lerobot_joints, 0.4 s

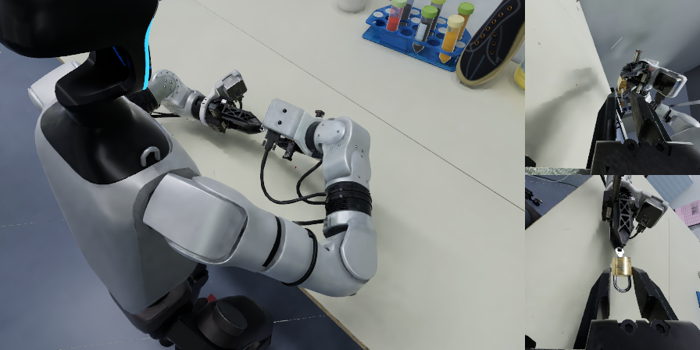R joints -45 -41 38 -2 6 -1 60, 281 8 93, 5 81 -58, 82 30 49, 23. L joints -21 28 4 15 -63 68 -56, 269 56 84, 28 -95 10, -32 0 95, 17. Camera -121 -357 669, 43 44 -79, 71 -70 0
{"right_j1.pos": -45.3, "right_j2.pos": -40.8, "right_j3.pos": 37.7, "right_j4.pos": -1.5, "right_j5.pos": 6.0, "right_j6.pos": -1.2, "right_j7.pos": 60.2, "right_grip.pos": 28, "left_j1.pos": -21.4, "left_j2.pos": 28.3, "left_j3.pos": 4.0, "left_j4.pos": 15.3, "left_j5.pos": -62.8, "left_j6.pos": 67.6, "left_j7.pos": -56.4, "left_grip.pos": 21}

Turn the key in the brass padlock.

{"right_j1.pos": -45.3, "right_j2.pos": -40.8, "right_j3.pos": 37.7, "right_j4.pos": -1.5, "right_j5.pos": 6.0, "right_j6.pos": -1.2, "right_j7.pos": 60.2, "right_grip.pos": 0, "left_j1.pos": -22.2, "left_j2.pos": 26.0, "left_j3.pos": 4.4, "left_j4.pos": 14.8, "left_j5.pos": -63.4, "left_j6.pos": 68.2, "left_j7.pos": -53.3, "left_grip.pos": 16}
